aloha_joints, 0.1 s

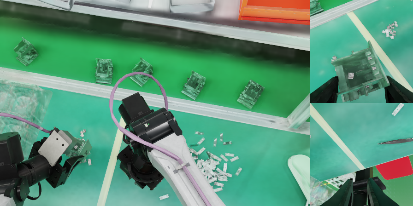R joints 40 117 107 -82 -18 70, 263 56 156, -22 22 -95, -51 -86 -8, 16. L joints 20 74 32 -13 38 39, 306 232 107, 64 -42 -64, -53 -85 3, 50. Camera 101 -20 948, 41 8 -91, 19 -98 0
[0.356, 1.285, 0.559, -0.227, 0.668, 0.680, 0.56, 0.699, 2.044, 1.867, -1.427, -0.310, 1.216, 0.17]

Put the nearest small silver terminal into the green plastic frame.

[0.331, 1.429, 0.660, -0.104, 0.587, 0.576, 0.51, 0.694, 2.000, 1.856, -1.426, -0.308, 1.184, 0.16]
